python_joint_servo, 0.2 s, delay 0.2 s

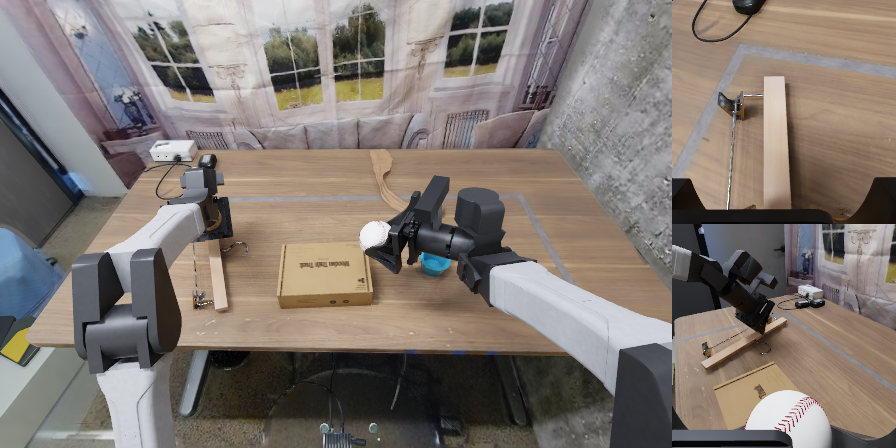R joints 10 99 64 16 -49 -14, 441 -53 185, 49 85 -21, 86 -50 -1, 70. L joints 6 133 109 -25 -14 -3, 565 353 53, 60 31 -73, 31 -94 -15, 46. Camera 38 18 670, 68 2 -73, 1 -100 -2
right.servo_j([0.167, 1.733, 1.124, 0.280, -0.850, -0.239])
right.gripper.move(0.070)
left.servo_j([0.112, 2.327, 1.901, -0.431, -0.244, -0.057])
left.gripper.move(0.046)

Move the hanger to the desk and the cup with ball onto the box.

right.servo_j([0.166, 1.738, 1.129, 0.276, -0.846, -0.238])
right.gripper.move(0.059)
left.servo_j([0.127, 2.178, 1.969, -0.693, 0.071, -0.195])
